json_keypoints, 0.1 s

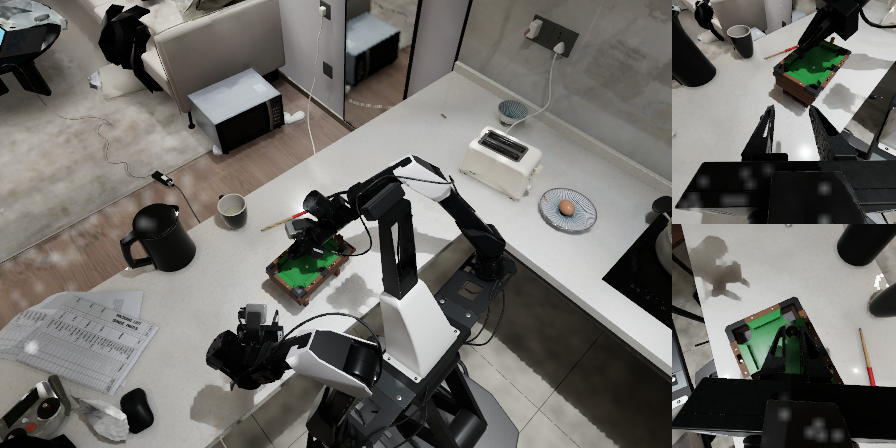R 350 111 165, 35 67 -66, 89 -46 2, 16. L 260 278 190, 60 -69 -41, -75 -66 1, 42. Camera -158 469 1154, 41 -42 -81, -72 -69 0
{"right": {"points": [307.6, 31.0, 244.2, 334.4, 119.1, 165.2, 366.1, 102.7, 165.7]}, "left": {"points": [188.4, 360.6, 238.7, 236.8, 257.4, 189.9, 283.7, 298.4, 189.4]}}

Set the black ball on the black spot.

{"right": {"points": [303.8, 41.7, 233.9, 337.8, 127.1, 156.0, 356.2, 117.2, 156.0]}, "left": {"points": [188.4, 360.5, 238.8, 237.0, 257.5, 189.9, 283.4, 298.2, 189.4]}}
